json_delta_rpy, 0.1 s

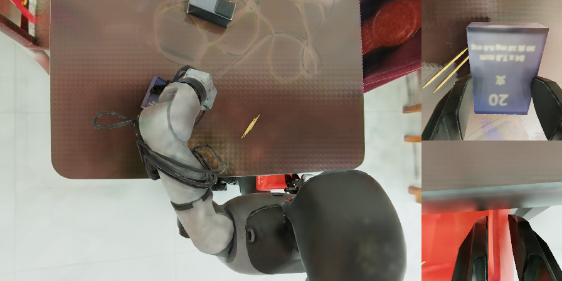R 70 -204 -54, 71 3 -71, -1 -100 -6, 16. L 281 220 48, 14 49 -86, 32 80 51, 50. Camera 133 227 728, 5 -20 -98, 2 -98 20

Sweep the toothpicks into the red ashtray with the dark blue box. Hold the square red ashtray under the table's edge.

{"right": {"grip": 0.02}, "left": {"position": {"x": 1.9, "y": 0.8, "z": 1.1}, "rotation": {"roll": 0.2, "pitch": -0.3, "yaw": -0.4}, "grip": 0.48}}
